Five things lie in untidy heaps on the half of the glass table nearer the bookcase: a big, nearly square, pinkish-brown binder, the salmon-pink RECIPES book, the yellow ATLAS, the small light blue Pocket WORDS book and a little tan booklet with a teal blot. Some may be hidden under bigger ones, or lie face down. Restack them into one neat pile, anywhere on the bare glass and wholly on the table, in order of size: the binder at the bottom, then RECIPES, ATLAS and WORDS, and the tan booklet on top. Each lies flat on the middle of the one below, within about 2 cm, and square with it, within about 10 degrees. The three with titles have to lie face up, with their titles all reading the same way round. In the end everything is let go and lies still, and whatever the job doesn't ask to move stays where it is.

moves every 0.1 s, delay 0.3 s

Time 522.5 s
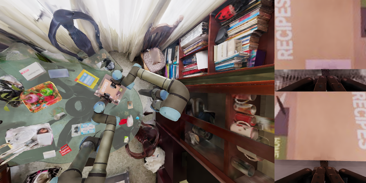C604 R492740263492599485413500550000 L470741223508599514587500450000

R500502498 L503499503
R500502498 L502500503
R499502497 L501499502
R500502497 L501499502
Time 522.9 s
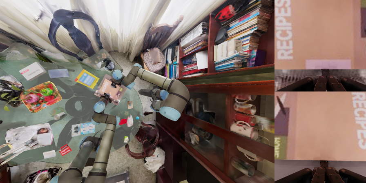C604 R492740263492599485413500549000 L471741224509599514587499451000

R499502497 L501499502
R499501497 L501499502
R499501497 L501499502
R499500497 L501498502
R499501497 L501498502
R499501497 L501498502
R500501498 L500499500
R501502500 L499500499
R502501502 L498499496
R503499505 L497497494
R504492506 L496490493
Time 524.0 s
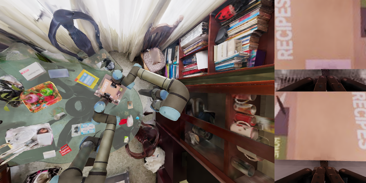C604 R492740264492599485413500549000 L471741224509599514587499451000

R504485506 L495485493
R503474505 L496475494
R502469504 L497469496
R485466509 L482466506
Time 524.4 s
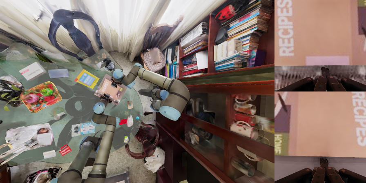C604 R493739265492598485413500549000 L470739222509598515587500451000

R468468515 L467468515
R455469519 L455470522
R455472518 L457470522
R456472518 L456471521
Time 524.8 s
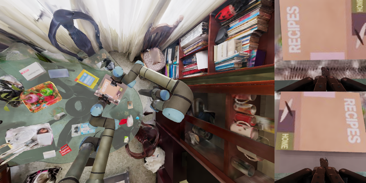C604 R491728268491598485413500549000 L466729222509598515587500451000

R455472518 L456470521
R456471518 L456470521
R455471517 L457470522
R472482511 L472482513
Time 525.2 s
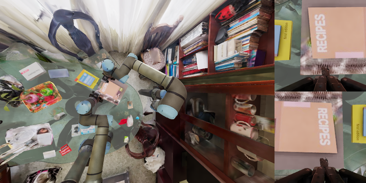C604 R475717275491599485413500549000 L450718230509598515587500451000

R488493504 L487493505
R501502499
hold
hold
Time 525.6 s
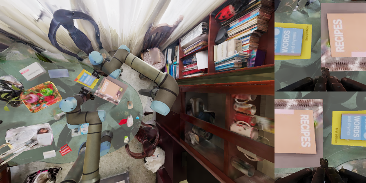C604 R462708280491599485413500549000 L437709237509598515587500451000

hold
L492508506
L471527522
L443554539
L423575544
L421580535
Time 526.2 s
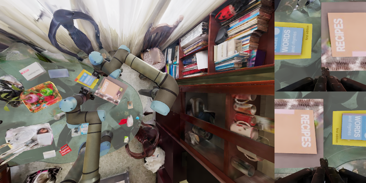C604 R462709280492598485413500549000 L436711238509598515587500451000

L441561520
L471530508
L493507502
hold
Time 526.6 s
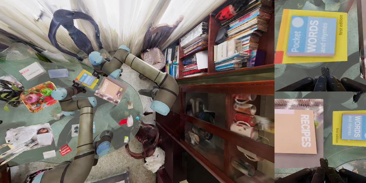C604 R462709280492598485413500549000 L410736251509598515587499451000

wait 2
R491506504
R471520513
R445541525
R429560532
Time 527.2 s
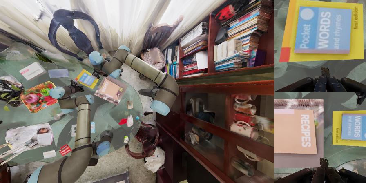C604 R462709280492598485413500549000 L406740253509598515587499451000

R427571531
R439569524
R460551515
R483525507
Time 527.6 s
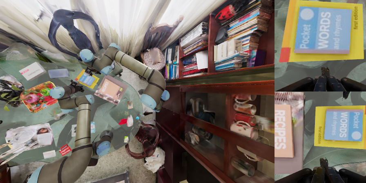C604 R442724289492599485413500549000 L406740253509598515587499451000

R496506502
hold
hold
hold
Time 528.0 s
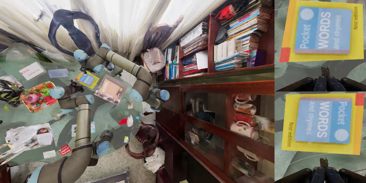C604 R429740294492598485413500548000 L406740253509598515587499451000

R500504500 L500505501
R499508500 L500509501
R499512500 L500512501
R500513499 L500512500
R500512499 L500511500
R500511499 L500511500
R500510500 L500510499
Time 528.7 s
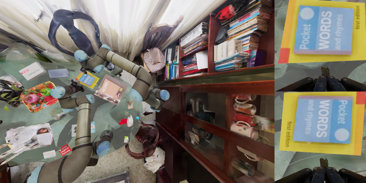C604 R429743294491598485413500549000 L406742253509598515587500451000

R501509500 L500509499
R501508500 L500508499
R500508500500501500500 L500508500
R500507500 L501508499
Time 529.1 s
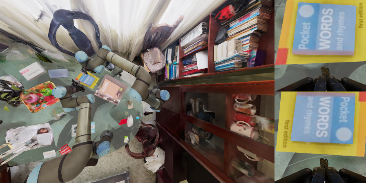C604 R429746294491598485413500549000 L406745253509598515587500451000

R500506499 L501506499
R500504498 L501504500
R499503497 L501504501
R499503497 L501504502
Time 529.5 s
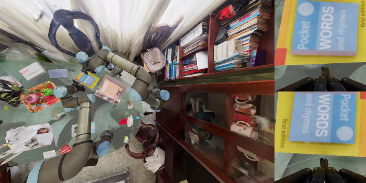C604 R429748294491598485413499549000 L406747254509598515587500451000

R499503497 L501503503
R499503498 L501503503
R499502499 L501502502
R499502498 L501502501
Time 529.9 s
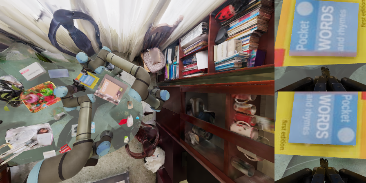C604 R428749293491598485413500549000 L406748254509598515587499451000

R499501498 L501501501
R499501497 L501502502
R499501499 L501502501
R499501498 L501502501
